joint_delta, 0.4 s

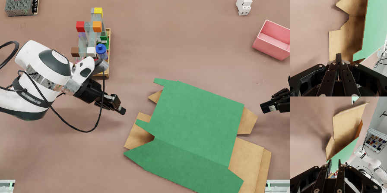R joints 42 6 -56 -156 58 108 70, 287 -407 119, -20 82 -53, -68 28 68, 24. L joints -27 21 -17 -135 -89 141 57, 292 64 75, -26 -71 -65, -22 -61 76, 0. Camera 20 -6 834, 40 -1 -92, -1 -100 1

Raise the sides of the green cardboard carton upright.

R430761589635563322484501
